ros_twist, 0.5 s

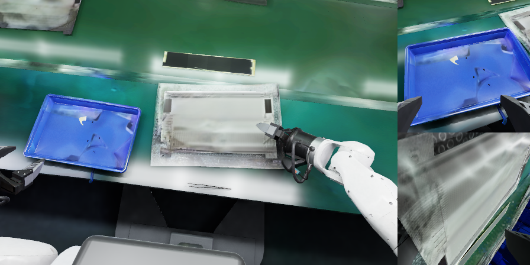R 414 -196 48, 48 68 -55, -7 65 75, 79. L 210 408 187, 66 -19 -73, -28 -96 -1, 78. Camera 103 -25 804, 34 4 -94, 13 -99 0

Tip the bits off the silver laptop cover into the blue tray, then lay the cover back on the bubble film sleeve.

right_twist: {linear: {x: -0.001, y: -0.069, z: 0.026}, angular: {x: -0.02, y: 0.00, z: 0.00}}
right_gripper: {position: 0.080}
left_twist: {linear: {x: 0.000, y: 0.000, z: 0.000}, angular: {x: 0.00, y: 0.00, z: 0.00}}
left_gripper: {position: 0.080}
